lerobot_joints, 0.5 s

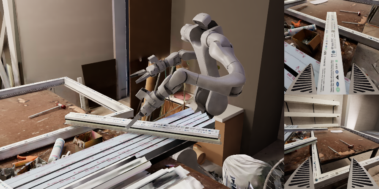R joints -142 5 9 -166 4 -25 7, 359 -263 252, 93 0 -36, 0 -100 1, 119. L joints 64 65 10 -125 -64 60 -5, 522 188 144, 51 -41 -76, -63 -78 0, 119. Camera 997 1693 887, -31 -89 -34, -94 34 0
{"right_j1.pos": -142.4, "right_j2.pos": 4.6, "right_j3.pos": 8.8, "right_j4.pos": -166.5, "right_j5.pos": 3.8, "right_j6.pos": -25.0, "right_j7.pos": 7.0, "right_grip.pos": 99, "left_j1.pos": 64.3, "left_j2.pos": 65.0, "left_j3.pos": 10.3, "left_j4.pos": -125.3, "left_j5.pos": -63.5, "left_j6.pos": 60.0, "left_j7.pos": -4.8, "left_grip.pos": 99}

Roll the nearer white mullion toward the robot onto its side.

{"right_j1.pos": -142.4, "right_j2.pos": 4.6, "right_j3.pos": 8.8, "right_j4.pos": -166.5, "right_j5.pos": 3.8, "right_j6.pos": -25.0, "right_j7.pos": 7.0, "right_grip.pos": 99, "left_j1.pos": 61.4, "left_j2.pos": 64.4, "left_j3.pos": 14.5, "left_j4.pos": -123.6, "left_j5.pos": -62.6, "left_j6.pos": 58.4, "left_j7.pos": -4.3, "left_grip.pos": 99}
